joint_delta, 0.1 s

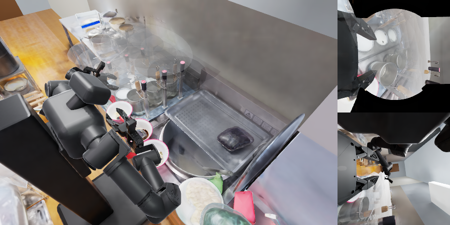R joints -22 -64 74 -140 -42 -17 18, 164 84 285, -4 99 17, 99 6 -12, 60. L joints 22 23 44 -134 2 54 -64, 373 429 144, 75 -32 -57, -40 -92 -1, 108. Camera -37 -647 1078, 42 51 -76, 77 -64 0

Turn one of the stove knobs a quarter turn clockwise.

R607518467514387404605500
